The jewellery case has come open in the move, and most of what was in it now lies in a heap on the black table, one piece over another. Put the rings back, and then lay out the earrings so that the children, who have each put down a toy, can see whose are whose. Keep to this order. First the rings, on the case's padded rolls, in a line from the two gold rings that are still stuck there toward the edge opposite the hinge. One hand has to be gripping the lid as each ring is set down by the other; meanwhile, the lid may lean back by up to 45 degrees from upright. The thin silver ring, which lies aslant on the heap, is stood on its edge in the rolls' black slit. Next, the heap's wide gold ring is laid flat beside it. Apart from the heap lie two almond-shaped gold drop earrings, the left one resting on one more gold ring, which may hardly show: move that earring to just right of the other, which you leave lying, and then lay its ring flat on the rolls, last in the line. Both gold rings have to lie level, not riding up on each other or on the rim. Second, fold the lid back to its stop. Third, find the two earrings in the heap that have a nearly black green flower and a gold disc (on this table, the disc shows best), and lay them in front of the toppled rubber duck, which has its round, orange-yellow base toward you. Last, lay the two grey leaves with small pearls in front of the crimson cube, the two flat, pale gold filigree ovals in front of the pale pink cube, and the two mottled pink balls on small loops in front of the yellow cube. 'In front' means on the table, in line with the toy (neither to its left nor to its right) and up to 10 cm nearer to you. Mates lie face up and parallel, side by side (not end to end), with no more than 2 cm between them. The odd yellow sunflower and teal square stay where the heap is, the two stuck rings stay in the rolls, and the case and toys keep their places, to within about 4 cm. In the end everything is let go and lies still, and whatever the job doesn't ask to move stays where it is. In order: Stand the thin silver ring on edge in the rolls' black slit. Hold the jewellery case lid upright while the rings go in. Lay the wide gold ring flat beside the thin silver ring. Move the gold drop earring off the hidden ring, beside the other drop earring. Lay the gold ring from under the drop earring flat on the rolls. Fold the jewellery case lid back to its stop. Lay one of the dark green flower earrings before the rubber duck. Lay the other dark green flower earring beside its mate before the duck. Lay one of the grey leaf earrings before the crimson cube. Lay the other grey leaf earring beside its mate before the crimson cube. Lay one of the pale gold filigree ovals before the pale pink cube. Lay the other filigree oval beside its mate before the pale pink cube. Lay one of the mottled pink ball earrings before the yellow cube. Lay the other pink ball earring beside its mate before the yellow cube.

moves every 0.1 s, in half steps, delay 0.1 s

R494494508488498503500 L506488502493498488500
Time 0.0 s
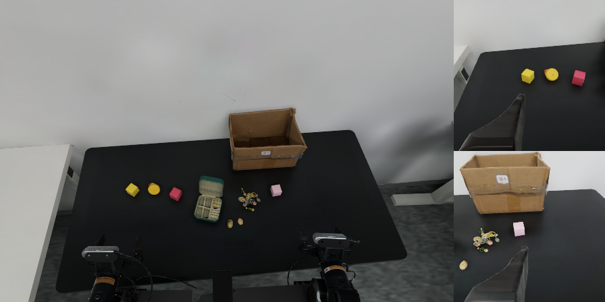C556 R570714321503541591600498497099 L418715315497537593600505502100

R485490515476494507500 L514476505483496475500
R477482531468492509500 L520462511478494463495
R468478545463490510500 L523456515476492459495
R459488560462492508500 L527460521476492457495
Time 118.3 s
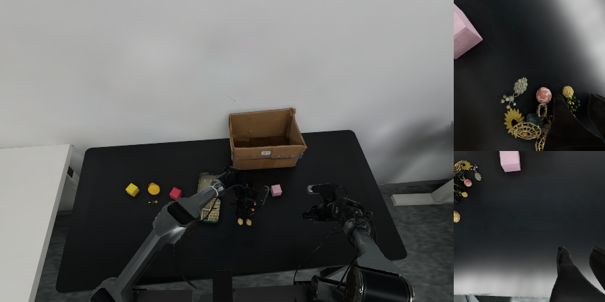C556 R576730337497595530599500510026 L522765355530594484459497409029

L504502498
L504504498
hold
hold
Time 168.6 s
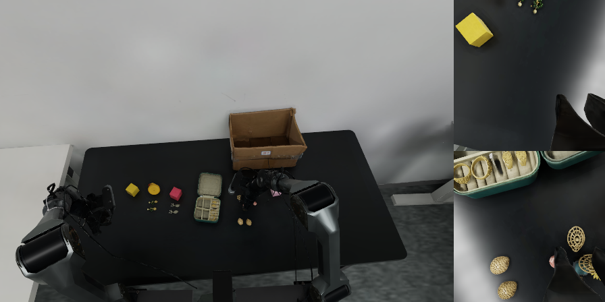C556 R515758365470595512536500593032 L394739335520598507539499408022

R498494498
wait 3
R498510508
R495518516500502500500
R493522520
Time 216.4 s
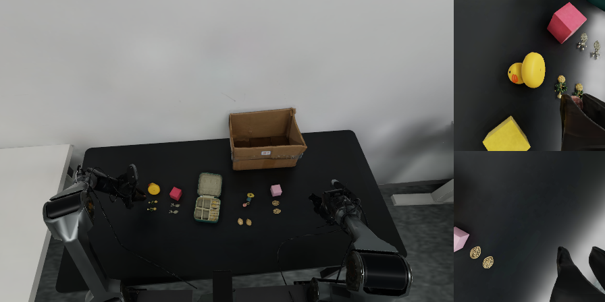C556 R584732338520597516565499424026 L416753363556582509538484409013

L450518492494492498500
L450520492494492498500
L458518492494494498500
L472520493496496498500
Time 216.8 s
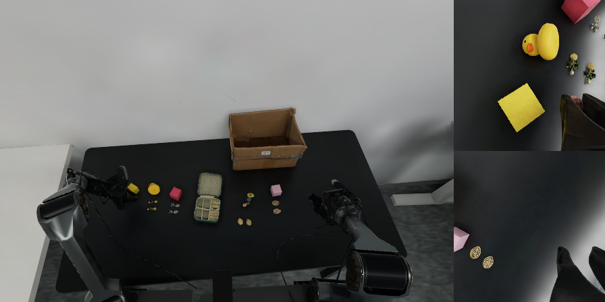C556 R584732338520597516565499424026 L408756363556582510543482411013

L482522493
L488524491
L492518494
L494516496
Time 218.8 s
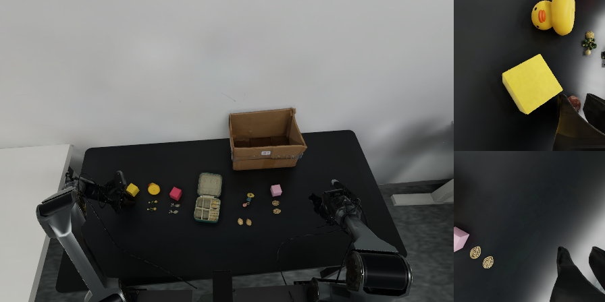C556 R584732338520597516565499424026 L404764362556582510544481412020

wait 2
L500488500
L500478500
L506456500
L514438501
L542440496498502502508
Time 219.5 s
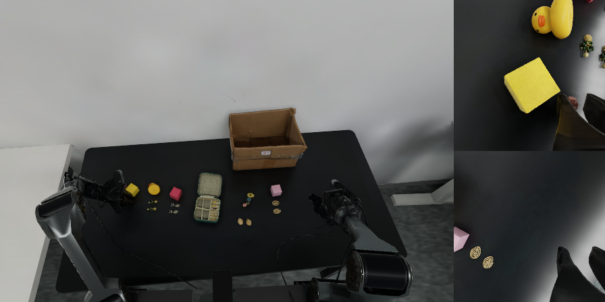C556 R584732338520597516565499424026 L404762362556582511544481412020

L568454493496506502508
L586466492496508502500
L590472494498508504500
L588474498500504506500
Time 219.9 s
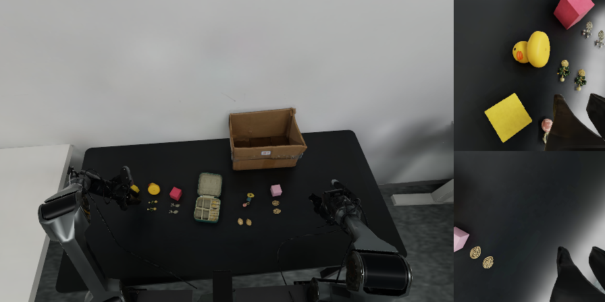C556 R584732338520597516565499424026 L412754362556583509542481412027

L590476502502504506500
L562482505
L562486503502502504500
L570488503502502504500
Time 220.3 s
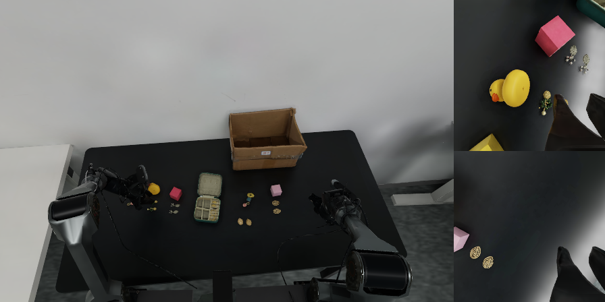C556 R584732338520597516565499424026 L426752361554584506539481410027

L586490502500504506500
L564490503
L564490501502502504500
L572492501502502504500
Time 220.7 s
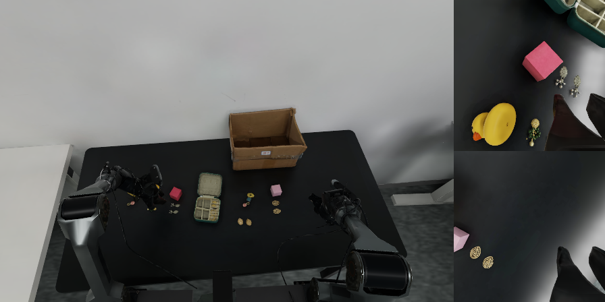C556 R584732338520597516565499424026 L438751360551586504537482409027

L586492502504504504500
L564490503
L564490503502502504500
L572492501502502504500
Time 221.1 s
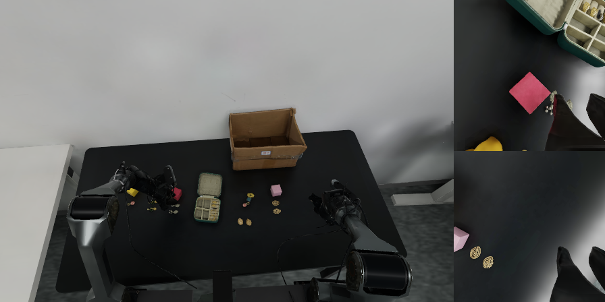C556 R584732338520597516565499424026 L449751360550587503535483408027

L586490502504504504500
L564490505504504504500
L564488509504504504500
L572488511504504504500
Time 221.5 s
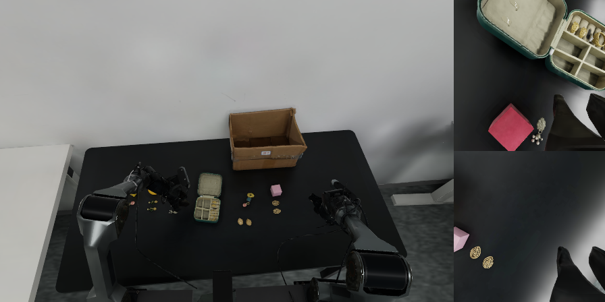C556 R584732338520597516565499424026 L460752358548588501534483407027

L586492508504506506500
L564496505504504504500
L564498505504504504500
L570498505504504504500
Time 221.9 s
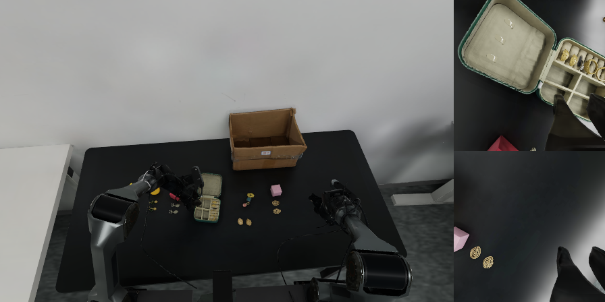C556 R584732338520597516565499424026 L472751359546589501531484406027

L586498506504504504500
L564496505
L564498505504502504500
L572500505504502504500
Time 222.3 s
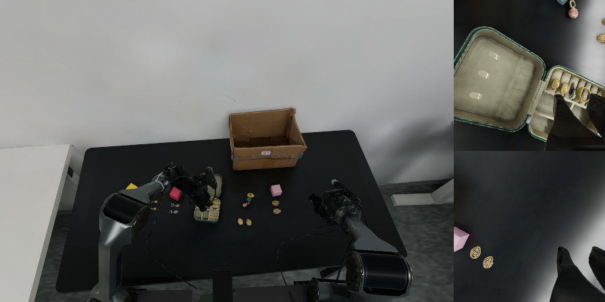C556 R584732338520597516565499424026 L483751358545589500529485406027

L588502504504504504500
L566500503
L566500503504502504500
L570502505504502504500
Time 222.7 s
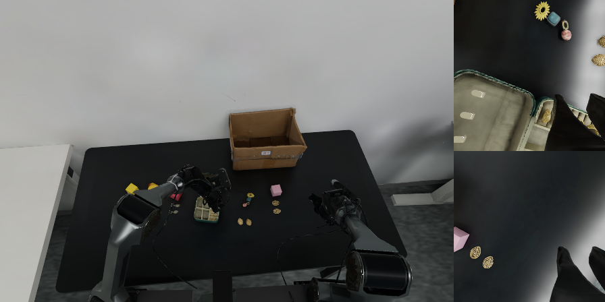C556 R584732338520597516565499424026 L494752358543590499528486405027

L576502505504504504500
L560500501
L548502502
L542504500
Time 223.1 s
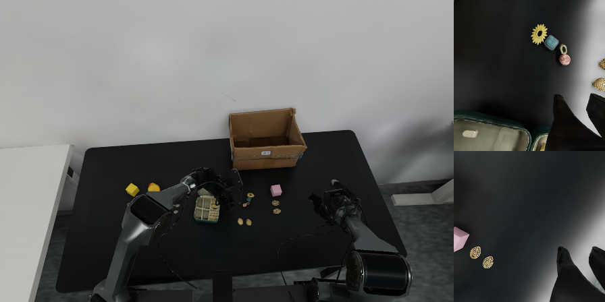C556 R584732338520597516565499424026 L504754359541591500527488404027

L540504500
L532502499
L526504499
L522504501
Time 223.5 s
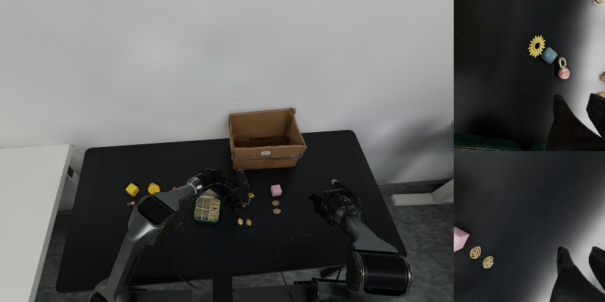C556 R584732338520597516565499424026 L509756359541591500527488404027

L520506501
L520504503
L522504503
L520502503
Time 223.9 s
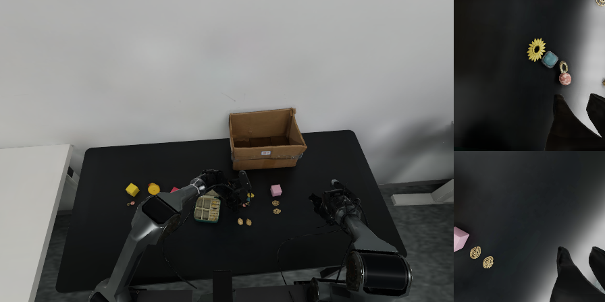C556 R584732338520597516565499424026 L511758359541591500527488404027

L516498503
L512496503
L510494502
L510492502
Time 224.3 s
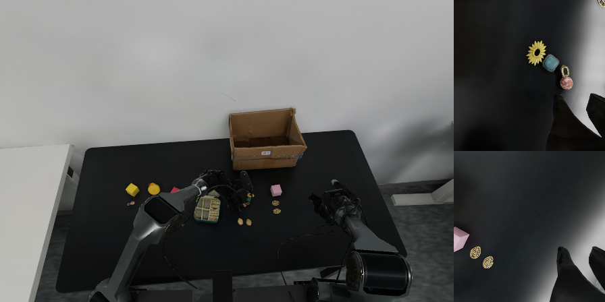C556 R584732338520597516565499424026 L512759359540591500527488404027

L510492500
L510492500
L508494500
L504496500
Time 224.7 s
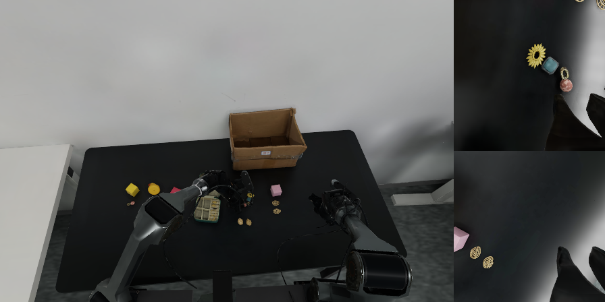C556 R584732338520597516565499424026 L513759359540591500527488404027

hold
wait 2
L508508500500508500500
L514516503500514500500
L516520503498516500500
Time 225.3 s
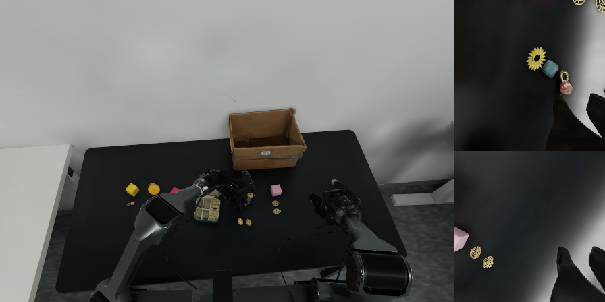C556 R584732338520597516565499424026 L514759360541591500525489404027

L510518500498514500500
L508514498498508500500
L506514498
L508516498
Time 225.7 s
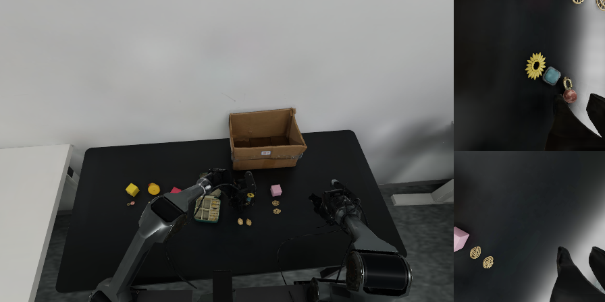C556 R584732338520597516565499424026 L516762360540591497520488403027

L508516496
L510514498
L508510500
L506506500
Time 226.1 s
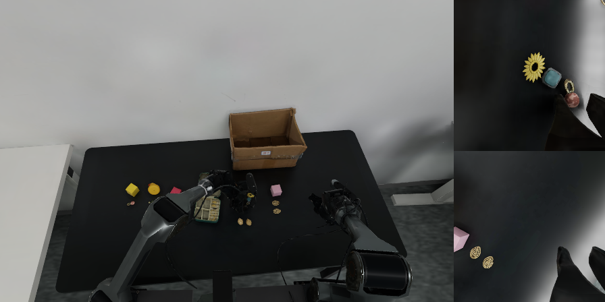C556 R584732338520597516565499424026 L517764360540592496519487403027

L504502500
L504500500502500498495
L504500500502500498495
L504502500502500498494
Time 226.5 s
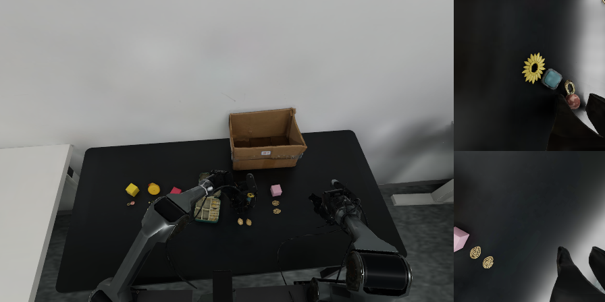C556 R584732338520597516565499424026 L517764359540592495519487403025

L502502502500500498494
L500502500500500500494
L498502500500500500494
L498502500500500500494
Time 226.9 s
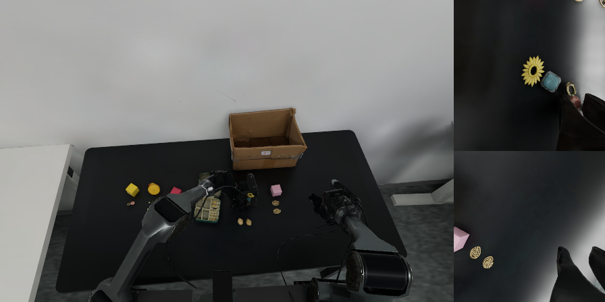C556 R584732338520597516565499424026 L517764359540591496519487403017

L498502500500500500495
L498502500500500500495
L498502500500500500495
L498502500500500500507
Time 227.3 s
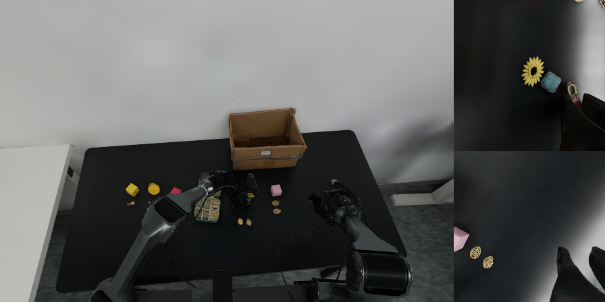C556 R584732338520597516565499424026 L518764359541591496518487402014

hold
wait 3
L498490500
L498478500
L492458500498494502500
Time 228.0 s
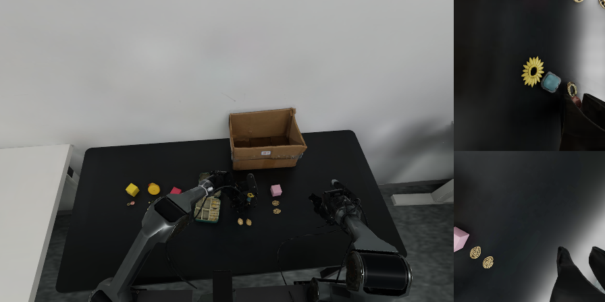C556 R584732338520597516565499424026 L518764359541591496518487402014

L488438501498490504500
L472438503498476506500
L456450502496462508500
L444466501496454508500
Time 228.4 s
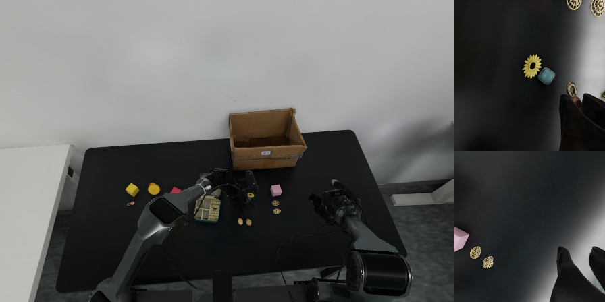C556 R584732338520597516565499424026 L515758359539592498526487404014

L440474507498448506500
L439474513502448504500
L439472515502446502500
L441472513502448502500
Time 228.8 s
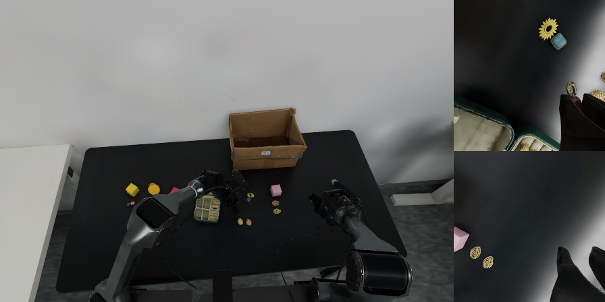C556 R584732338520597516565499424026 L505755357533594505551486415014

L441474513502446502500
L439478513502448502500
L439480513500448502500
L439480513500448502500
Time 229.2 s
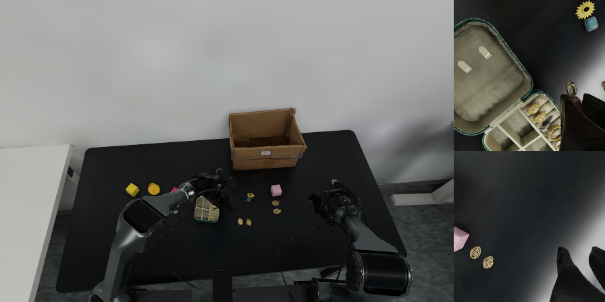C556 R584732338520597516565499424026 L494753357527595512574487434014

L439482513500448504500
L439484511502448504500
L439484511502448504500
L439486511502446504500
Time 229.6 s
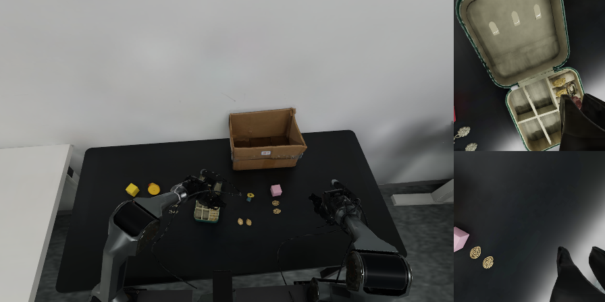C556 R584732338520597516565499424026 L484752357519597517590490458014

L439484513502446504500
L437486513502446502500
L437486511504448502500
L436488509504448502500
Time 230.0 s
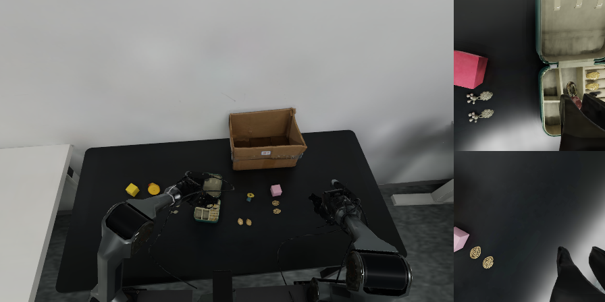C556 R584732338520597516565499424026 L473752357510597521599493486014

L438486509504448502500
L437486511504448502500
L435486511502448502500
L434488507500448504500
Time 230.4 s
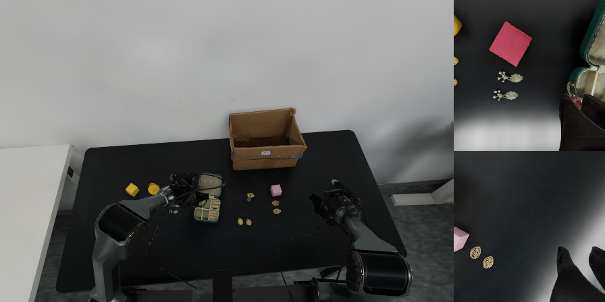C556 R584732338520597516565499424026 L465752357502597523599495511014

L432488503500448504500
L430490501498448506500
L430490501498448506500
L432490503498446506500
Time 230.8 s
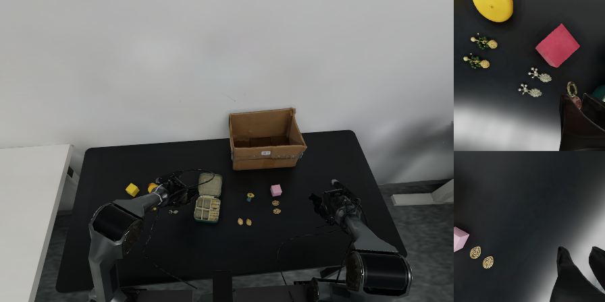C556 R584732338520597516565499424026 L453751357494597522591497542014

L432490501498446506500
L432490501500448508500
L432490503500448508500
L432492503500448508500
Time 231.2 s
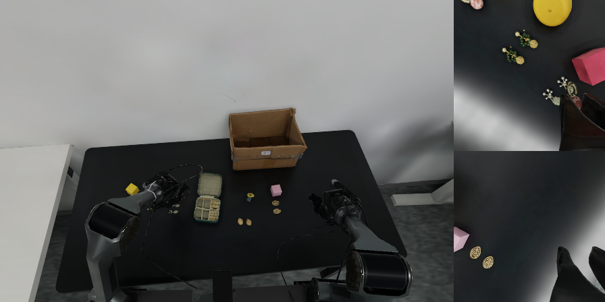C556 R584732338520597516565499424026 L443751357485598516575500566014

L432496503500448508500
L434498505500448508500
L434502505498446508500
L434504505498446508500
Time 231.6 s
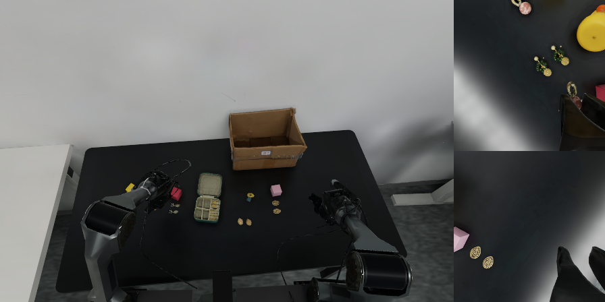C556 R584732338520597516565499424026 L433752356478597510553503585014

L434506503498448510500
L434508503498448510500
L434508503498448510500
L454502504500464508500
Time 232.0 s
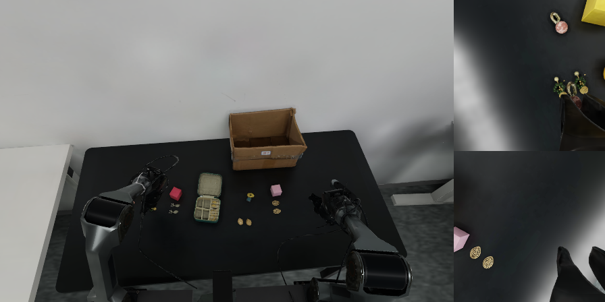C556 R584732338520597516565499424026 L424754356473596501526506596014

L458502504500468506500
L458504504498468506500
L458506504498468506500
L468502501498476506500
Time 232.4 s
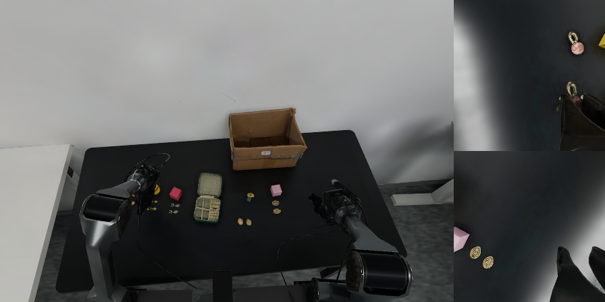C556 R584732338520597516565499424026 L418755356472596496511507599014

L476500501500480506500
L478500501500480504500
L476500503500480504500
L474500503498480504500
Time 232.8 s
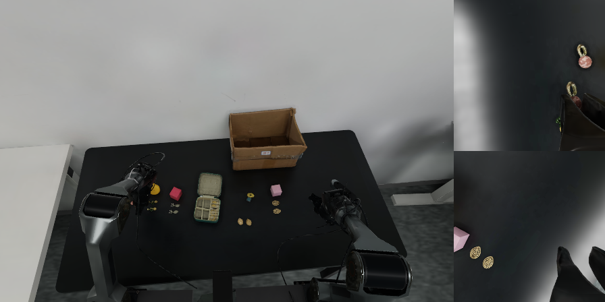C556 R584732338520597516565499424026 L414757355471595492498508600014

L476500503498480504500
L478500501498480504500
L482500501500484504500
L488498501500490504500
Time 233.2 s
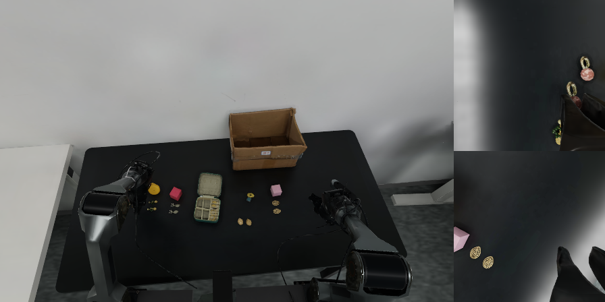C556 R584732338520597516565499424026 L411758355471595489490508599014

L492496502500494504500
L494494502
L494494502
L494494502
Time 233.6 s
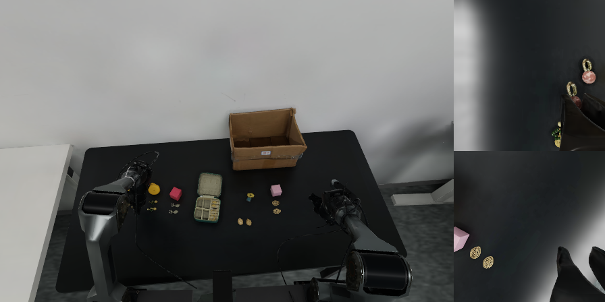C556 R584732338520597516565499424026 L410758355471595489487508599014

L494496502
L496496502
L496498502
hold
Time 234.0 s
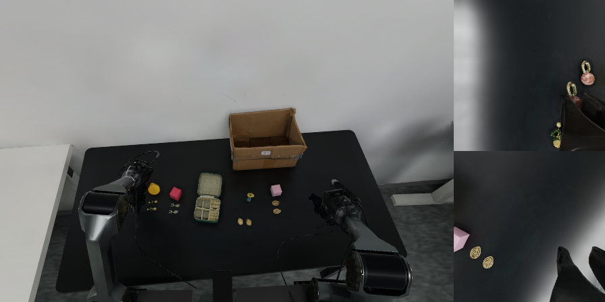C556 R584732338520597516565499424026 L410757355470595488486508599014

hold
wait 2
L488508497502498498500
L478514495504498496500
L476516493506498496500
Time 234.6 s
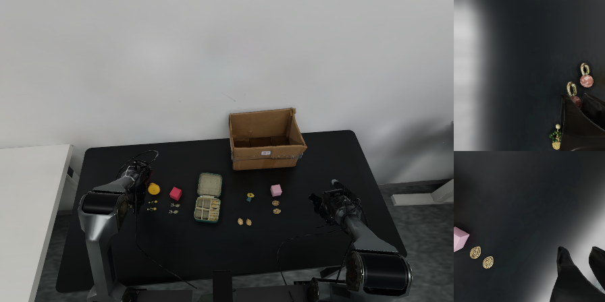C556 R584732338520597516565499424026 L409757355470595488485508599014

L480518493506500496500
L486518497506500496500
L490516500506500496500
L494512500506502496500
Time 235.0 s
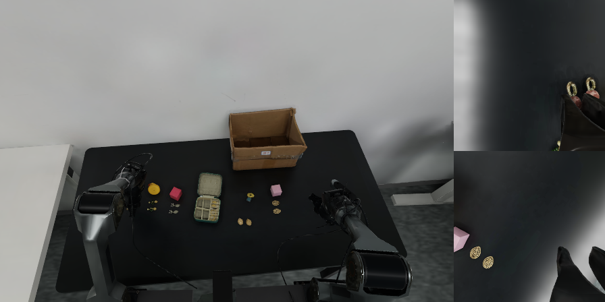C556 R584732338520597516565499424026 L405760354472595490483506598014

L496516498
L498518498
L500520500
L502516498
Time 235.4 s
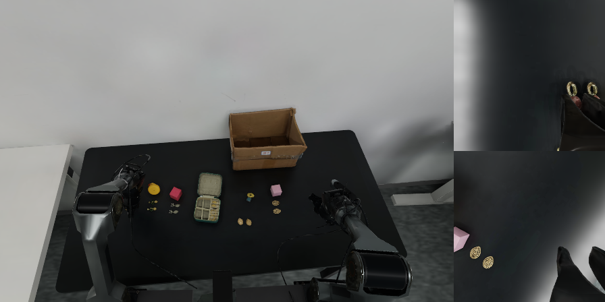C556 R584732338520597516565499424026 L404762354472596491484504599014

L502510498
L502506498500500500514
L502506498500500500507
L502506498
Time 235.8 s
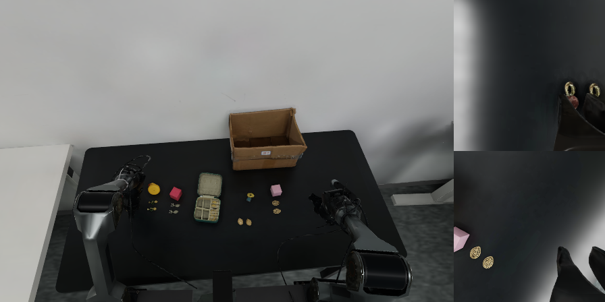C556 R584732338520597516565499424026 L404763354472596491484504599020

L502504498
L502502498
hold
hold
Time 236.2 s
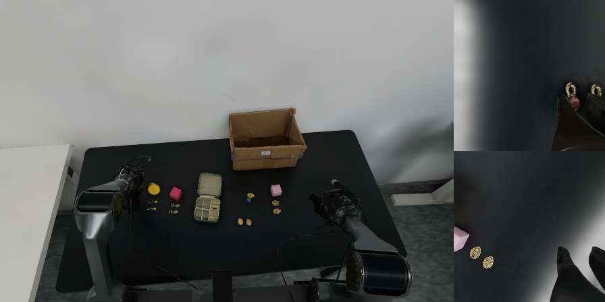C556 R584732338520597516565499424026 L404763354472596491483504599022

hold
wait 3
L500478500
L500458500
L492438492498504498500
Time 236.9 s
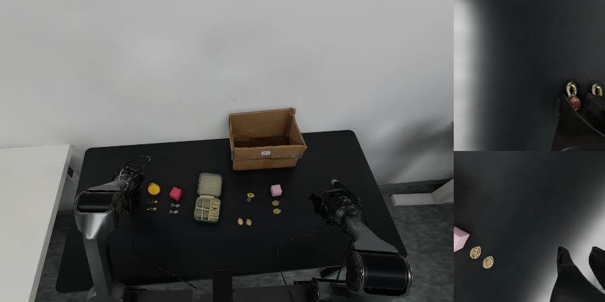C556 R584732338520597516565499424026 L404763354472596492483504599022

L483428481496506496500
L464428462494512494500
L446432444494518494500
L435436435494522494500
